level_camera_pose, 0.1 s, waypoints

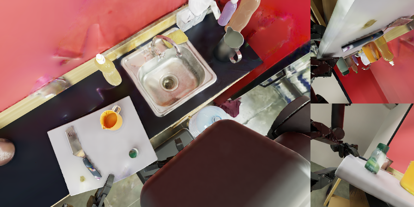R -46 876 -135, -97 0 -26, -13 86 49, 61. L -207 875 -142, 43 -1 90, 45 -87 -22, 37. Camera 885, 0 98 22, 100 0 0
R489719216403500474487586549061 L448719215543499590545413478037

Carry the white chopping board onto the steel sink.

R489719216403501474488586549060 L449719215543500590545413479000
